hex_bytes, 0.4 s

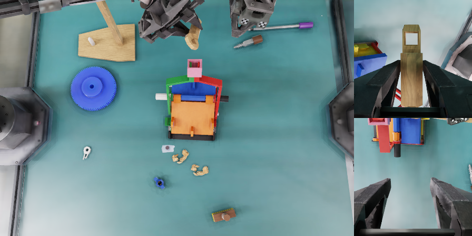R 86 533 307, -26 93 -27, 2 28 96, 42. L 9 617 342, 64 77 -4, 75 -61 26, 21. Camera 792, -4 97 22, 100 5 0

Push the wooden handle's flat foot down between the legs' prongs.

8008008008008008006D372A895739787756493FFF
